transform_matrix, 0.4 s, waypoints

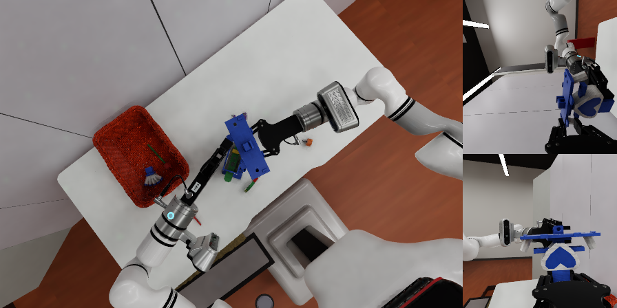R 411 15 300, 21 98 -1, 98 -20 6, 30. L 435 52 371, 29 -95 6, 6 -4 -100, 22. Camera 381 80 825, 8 -6 -100, -61 -79 0
right matrix: -0.061 0.977 0.205 0.411 0.019 -0.204 0.979 0.015 0.998 0.064 -0.006 0.300; gripper: 0.030
left matrix: -0.954 0.055 0.294 0.435 -0.296 -0.041 -0.954 0.052 -0.041 -0.998 0.055 0.371; gripper: 0.022

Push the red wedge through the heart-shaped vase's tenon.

right matrix: -0.061 0.977 0.205 0.411 0.020 -0.205 0.979 0.015 0.998 0.064 -0.008 0.300; gripper: 0.000
left matrix: -0.953 0.054 0.299 0.429 -0.301 -0.033 -0.953 0.074 -0.042 -0.998 0.047 0.368
